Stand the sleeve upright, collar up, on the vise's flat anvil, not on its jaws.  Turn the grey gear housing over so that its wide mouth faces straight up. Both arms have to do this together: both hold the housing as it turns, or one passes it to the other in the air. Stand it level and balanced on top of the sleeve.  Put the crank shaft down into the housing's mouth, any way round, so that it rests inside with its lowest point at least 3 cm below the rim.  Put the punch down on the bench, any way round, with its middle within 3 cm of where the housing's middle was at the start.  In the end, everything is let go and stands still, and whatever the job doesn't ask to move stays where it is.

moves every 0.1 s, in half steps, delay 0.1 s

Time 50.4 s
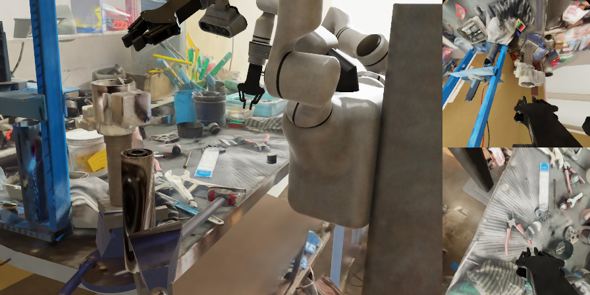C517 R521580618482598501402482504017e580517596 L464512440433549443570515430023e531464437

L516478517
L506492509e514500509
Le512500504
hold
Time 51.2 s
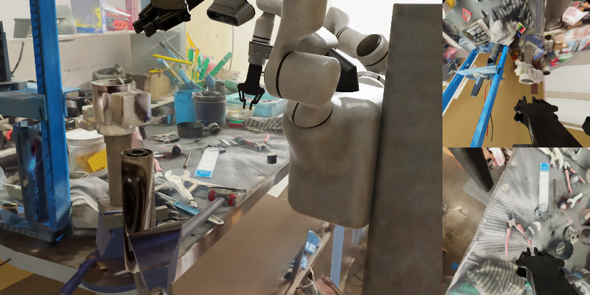C517 R521580618482598501402482504017e580517596 L466509442433549444570515430023e534464439

hold
hold
hold
hold
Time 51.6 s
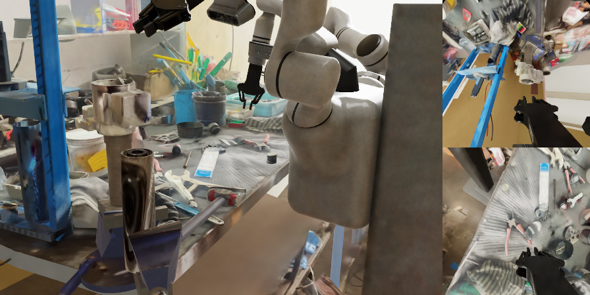C517 R521580618482598501402482504017e580517596 L466509442433549444570515430023e534464439

hold
hold
hold
hold
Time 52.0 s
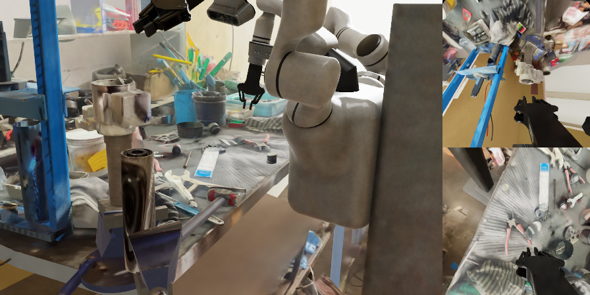C517 R521580618482598501402482504017e580517596 L466509442433549444570515430023e534464439

done
